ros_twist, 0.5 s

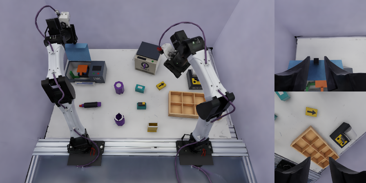R 332 -204 260, 29 3 -96, 70 -69 19, 47. L 593 404 257, 87 -2 -50, -3 -100 0, 35. Camera -150 10 957, 47 1 -88, 0 -100 -1

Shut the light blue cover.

right_twist: {linear: {x: 0.000, y: 0.000, z: 0.000}, angular: {x: 0.00, y: 0.00, z: 0.00}}
right_gripper: {position: 0.047}
left_twist: {linear: {x: -0.007, y: 0.005, z: -0.047}, angular: {x: 0.01, y: 0.00, z: 0.02}}
left_gripper: {position: 0.031}
